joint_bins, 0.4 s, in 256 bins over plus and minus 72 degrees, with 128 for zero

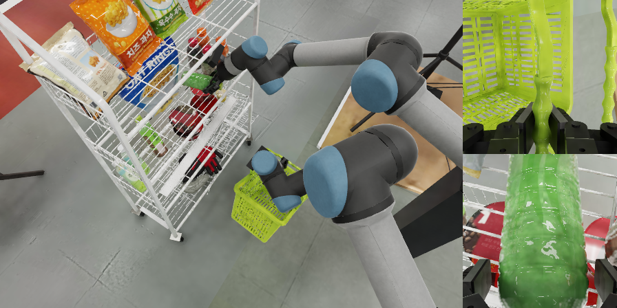R joints -187 -16 50 -159 -76 -18, 972 -180 673, 59 16 -79, 26 -96 0, 74. L joints -211 -25 94 -169 -113 -23, 580 -57 507, -8 -41 -91, -16 -89 42, 8. Camera 437 509 1620, 27 -43 -86, -85 -53 0

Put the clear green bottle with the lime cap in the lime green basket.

128 128 128 128 128 128 222 128 128 128 128 128 128 0
